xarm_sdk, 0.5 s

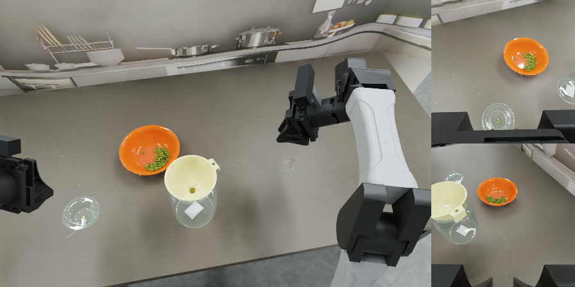R 421 -231 213, 34 74 -58, 91 -41 1, 27. L 359 307 217, 65 -37 -67, -43 -90 9, 27. Camera -1 2 824, 57 -10 -82, -17 -99 0
right.set_servo_cartesian([420.9, -231.4, 213.4, 179.0, -54.8, 66.4])
right.set_gripper_position(315)
left.set_servo_cartesian([358.7, 307.1, 217.5, 172.6, -47.9, -19.7])
left.set_gripper_position(316)

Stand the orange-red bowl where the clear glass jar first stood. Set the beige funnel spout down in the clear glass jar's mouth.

right.set_servo_cartesian([420.9, -231.1, 213.6, 179.0, -54.8, 66.4])
right.set_gripper_position(310)
left.set_servo_cartesian([347.5, 364.6, 219.8, 178.5, -48.7, -25.2])
left.set_gripper_position(312)
